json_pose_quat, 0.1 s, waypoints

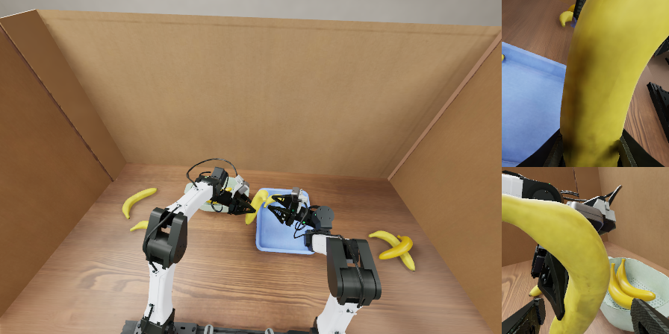R 391 -89 250, 32 94 10, 93 -30 -19, 58. L 392 -14 201, -17 -95 -27, -88 2 48, 32. Camera -49 -19 901, 69 3 -72, 6 -100 2
{"right": {"position": [0.391, -0.089, 0.250], "rotation": [0.485, -0.582, -0.336, -0.559], "gripper": 0.058}, "left": {"position": [0.392, -0.014, 0.201], "rotation": [0.546, 0.651, -0.460, 0.257], "gripper": 0.032}}

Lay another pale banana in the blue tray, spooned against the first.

{"right": {"position": [0.406, -0.044, 0.252], "rotation": [0.487, -0.569, -0.351, -0.562]}, "left": {"position": [0.392, -0.014, 0.202], "rotation": [0.546, 0.652, -0.460, 0.256], "gripper": 0.000}}
